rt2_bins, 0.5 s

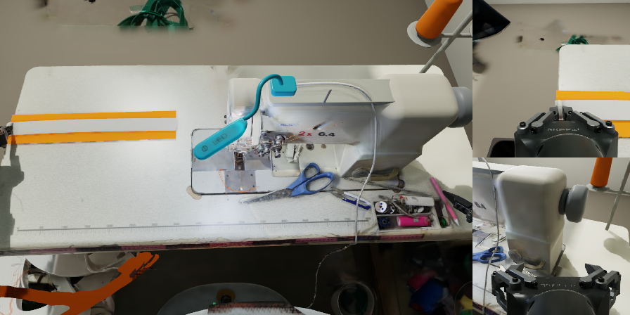R 302 -460 169, 76 30 -57, 37 -93 -1, 102. L 532 541 14, 71 5 -70, 6 -100 0, 9. Camera 99 26 756, 41 -6 -91, -5 -100 5

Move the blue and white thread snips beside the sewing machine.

0 128 128 128 128 128 128 0 128 128 129 127 127 128 194
